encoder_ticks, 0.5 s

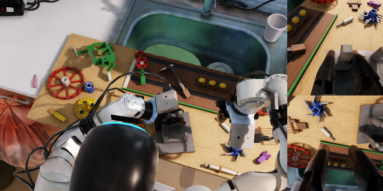R joints -96 -80 84 13 -6 -80 65, 255 -203 147, 10 5 -99, -14 99 4, 31. L joints -43 18 -34 -12 -20 59 -34, 282 -91 67, 21 -83 -51, -97 -25 0, 22. Camera -90 -50 860, 47 8 -88, 16 -99 0
954,1136,3005,2194,1977,1137,2784,31,1559,2254,1663,1907,1824,2718,1658,22

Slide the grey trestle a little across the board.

954,1136,3005,2194,1977,1137,2784,32,1582,2202,1650,1837,1814,2786,1716,0
